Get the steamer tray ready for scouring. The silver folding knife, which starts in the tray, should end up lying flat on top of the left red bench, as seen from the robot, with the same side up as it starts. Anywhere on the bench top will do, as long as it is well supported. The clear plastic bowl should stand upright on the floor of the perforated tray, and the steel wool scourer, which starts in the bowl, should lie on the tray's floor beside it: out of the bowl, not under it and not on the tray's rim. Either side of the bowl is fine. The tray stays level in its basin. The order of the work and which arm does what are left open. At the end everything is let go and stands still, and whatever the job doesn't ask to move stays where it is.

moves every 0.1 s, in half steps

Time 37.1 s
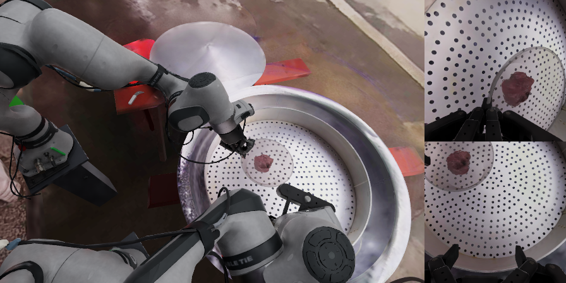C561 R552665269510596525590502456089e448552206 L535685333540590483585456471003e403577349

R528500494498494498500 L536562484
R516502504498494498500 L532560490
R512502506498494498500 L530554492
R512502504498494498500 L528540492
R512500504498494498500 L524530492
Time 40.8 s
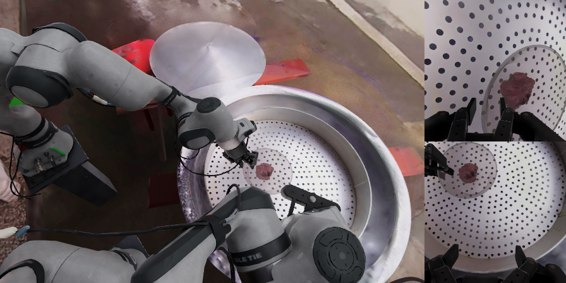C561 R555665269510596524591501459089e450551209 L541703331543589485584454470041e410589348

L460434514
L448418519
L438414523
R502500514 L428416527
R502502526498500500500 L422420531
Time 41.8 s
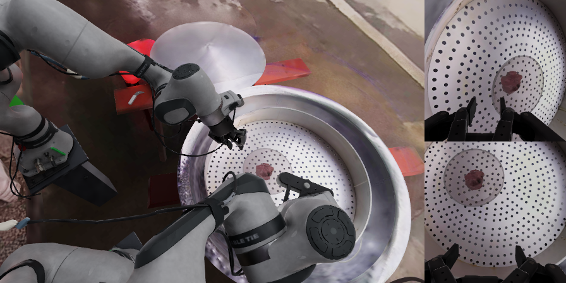C561 R553666279509597525592502461089e453550213 L527677340544589486584454471041e394567352

R515508556488504502500 L436456527
R521508558484504502500 L432454531
R521508564484506502500 L428454533496504504500
R521508578484506502500 L420450541496504504500
R521504558484504500500 L434460531
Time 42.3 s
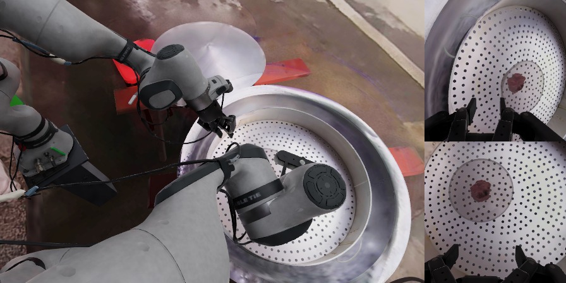C561 R553668292506597522592504460089e458548228 L517669347543589487584455471041e385559355

R523504560482502500500 L432458533
R523500558482502500500 L430456533
R523498546484500498500e454506703 L444468523
R523494558480498498500e450518707 L438462527
R522500536480496500500 L452472517
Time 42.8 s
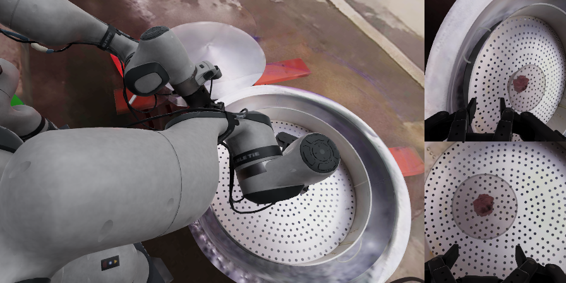C561 R555668304506598520591503458089e455547250 L508662354543589487584455471041e375553357

R514522544476496504500 L446466523
R507532556478496506500 L438460531
R505534572482496506500 L428452539
R505526558484496506500 L440460531
R507538558484498506500 L456472516
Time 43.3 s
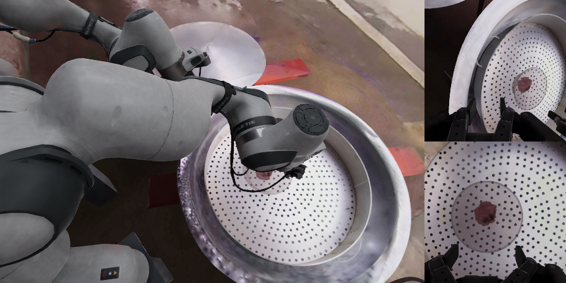C561 R555672315506599511591499458089e452552271 L499656361542590487585456471041e366549357

R507550560486498508500 L474486502
R507556564486500510500 L486496494
R505548552488498508500 L494500494
R506550542488498508500 L496500494
R506550534490500508500 L498498494
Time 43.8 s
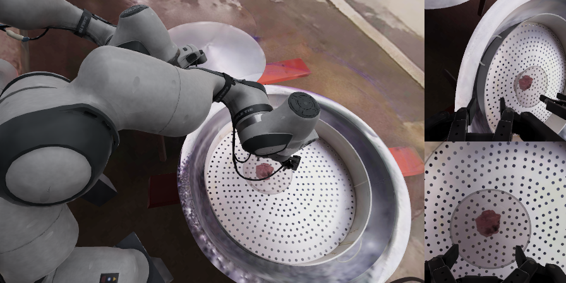C561 R556680323504600505591499459089e453559284 L497655361542589485584455470041e363548357

R504548530492500508500 L498496496
R502542526494500508500e522536538 L500496498
R500538524494500508500e520530532 L500496500
R500532522496500508500
R500526522496502506500
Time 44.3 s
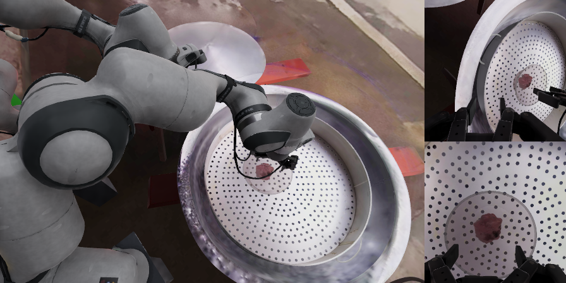C561 R557686325503600502591498460089e456563289 L497654361542589484584455470041e363548357

R498524522496502506500
R496526524498502506500
R496526524498502506500
R498522522498502506500
R500516518498502506500
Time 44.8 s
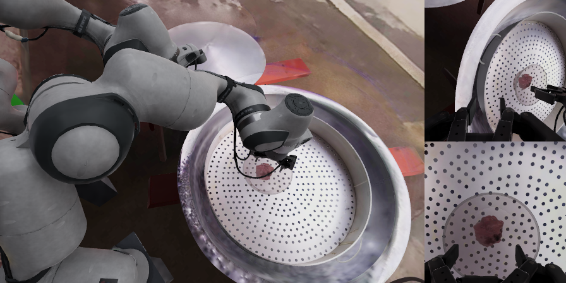C561 R557689326503600501592498460089e456565291 L497654361542589484584455470041e363548357

R498512516498502506500
R498510516498502506500
R496508516500502506500
R494508516500502506500
R496508514500502506500
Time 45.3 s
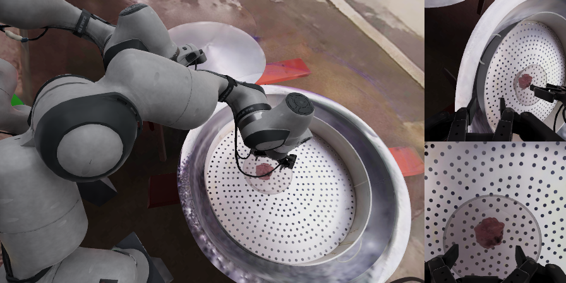C561 R557690327501600501592499460089e457566292 L497654361542589484584455470041e363548357

R498506508
R500504504
hold
hold
hold
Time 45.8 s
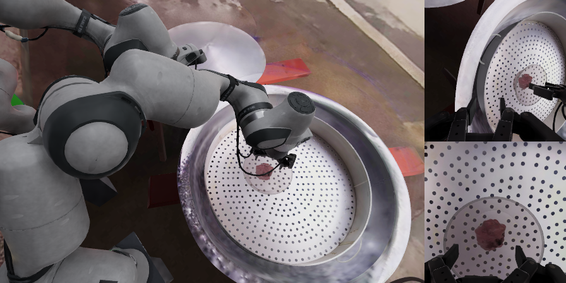C561 R557691328500600501591500459089e458568293 L497654361542589484584455470041e363548357

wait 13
R498528498
R498554496
R498574494
R506568492
R512566490496496494500
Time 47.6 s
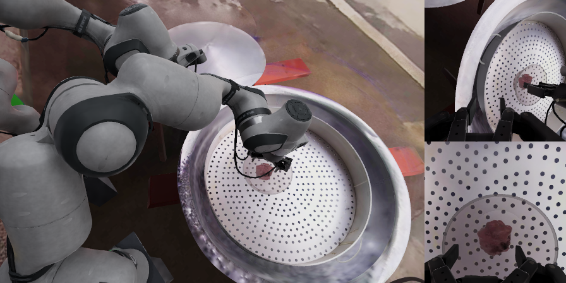C561 R554697328497600502590503457089e459569294 L497654361542589484584455470041e363548357

R516560492496496494500
R516556494498494494500
R516552494498494494500
R518546494498494494500
R518540494498494494500
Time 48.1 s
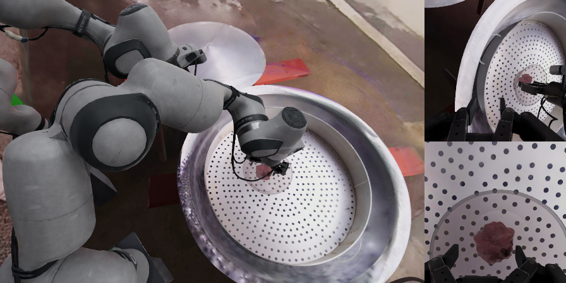C561 R554704327497600501590503456089e461573297 L497654361542589484584455470041e363548357

R518538496498492494500
R518536496498492492500
R518536498498492492500e516520510
R518532496498494494500e516518508
R518526496498494494500
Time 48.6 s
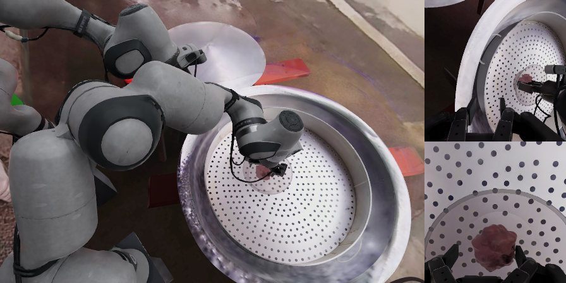C561 R554708328497600501590503456089e462574297 L497655361542589484584455470041e363548357

R518520494498494494500
R520516494498494494500
R518516496498492494500
R516516496498492494500
R514514496498494494500
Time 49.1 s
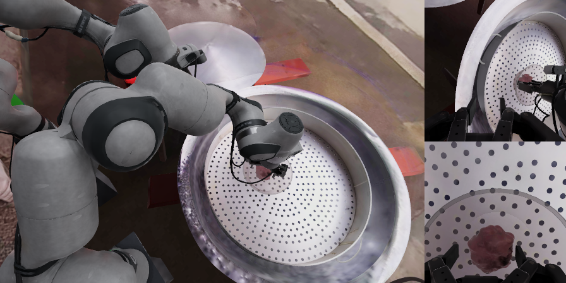C561 R555709327499600501591502458089e463575297 L497655361542589484584455470041e363548357

R510512496498496496500
R506506498
R504502500
R502498502
R502496502
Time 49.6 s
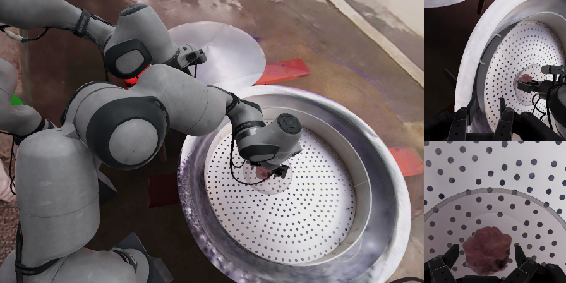C561 R556711327500600500591500459089e463576298 L497654361542589484584455470041e363548357

hold
hold
hold
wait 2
R498498502500500502460
R498498502500500502460
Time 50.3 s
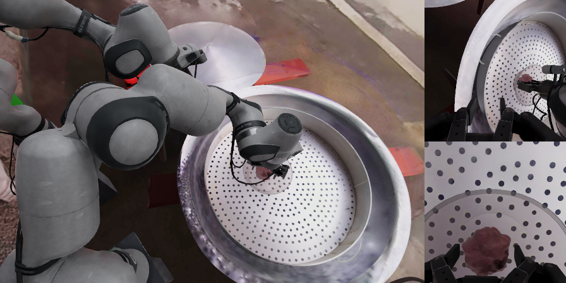C561 R556710327500600501591500459081e464576298 L497654361542589484584455470041e363548357

R496498500500500502460
R496500500500500502460
R496500500500500502460
R496500500500500502460
R496500500500500502460
